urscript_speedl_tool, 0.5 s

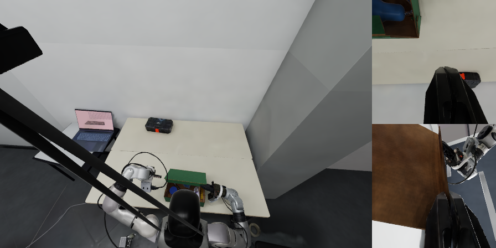R 94 815 297, -95 -23 21, -13 -34 -93, 2. L -179 760 351, 5 90 44, -99 -1 13, 0. Camera 1034, 0 72 69, 100 0 0

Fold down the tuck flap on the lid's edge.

speedl(in_tool([0.024, 0.010, -0.006, -0.03, 0.04, -0.15]), a=5) # right
rq_move(255) # right
speedl(in_tool([-0.002, -0.002, -0.004, 0.01, -0.01, 0.01]), a=5) # left
rq_move(255) # left
